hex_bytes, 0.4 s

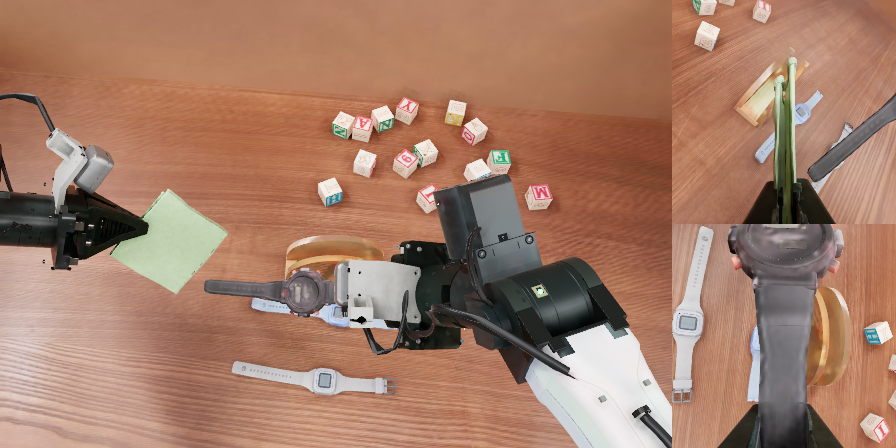R 64 582 248, -46 81 35, 2 -39 92, 18. L -220 590 333, 85 48 20, 45 -46 -76, 5. Camera 805, 2 87 50, 100 -2 0

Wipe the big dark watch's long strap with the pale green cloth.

800800800800800800FFF98D8549F68025A4A6FFFF
